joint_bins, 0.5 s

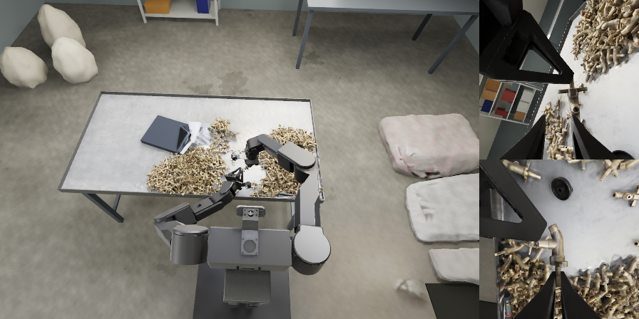R joints -80 6 101 -48 -74 56 63, 510 0 141, -9 6 -99, 98 19 -8, 5. L joints 26 -28 -63 95 -27 14 -30, 477 48 137, 92 -38 -13, -28 -37 -89, 25. Camera -194 29 1373, 52 2 -86, 5 -100 1

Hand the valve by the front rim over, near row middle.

128 128 129 127 128 128 127 0 128 128 128 128 128 128 128 69
